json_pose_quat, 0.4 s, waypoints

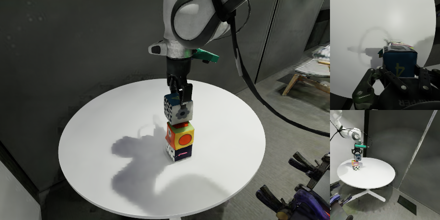R 600 210 230, 2 1 -100, -97 24 -1, 71. Camera 197 529 549, 69 -45 -56, -57 -82 -5
{"arm": {"position": [0.600, 0.210, 0.230], "rotation": [0.010, -0.618, 0.786, 0.001], "gripper": 0.071}}

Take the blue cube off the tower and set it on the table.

{"arm": {"position": [0.664, 0.124, 0.239], "rotation": [0.000, -0.661, 0.750, 0.000], "gripper": 0.031}}
